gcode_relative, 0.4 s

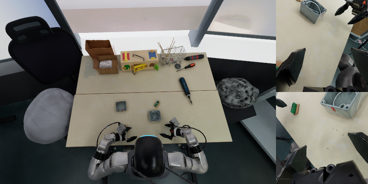R 183 -130 56, 25 75 -61, 77 -54 -35, 80. L 161 82 82, 30 -86 -41, -74 -48 47, 80. Camera 26 42 1040, 41 0 -91, 0 -100 -1

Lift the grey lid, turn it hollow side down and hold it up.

T2 G91 G1 X47.4 Y21.8 Z0.5 A15.0 B-0.7 C-10.1 S79.8
